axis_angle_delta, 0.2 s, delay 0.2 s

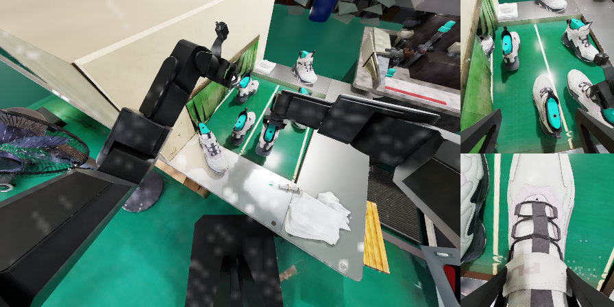R 645 -178 128, 11 -4 -99, -33 -94 0, 51. L 700 37 349, 62 -50 -61, -63 -78 0, 79. Base. Camera 219 25 616, 49 0 -87, 0 -100 0

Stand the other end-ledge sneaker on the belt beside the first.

right position: 2.2 2.6 -2.3; rotation: -0.05 0.14 -0.99 7.5; gripper: 2.4
left rotation: 0.43 -0.89 0.13 0.1; gripper: 8.0
base: 0.0 0.0 0.1
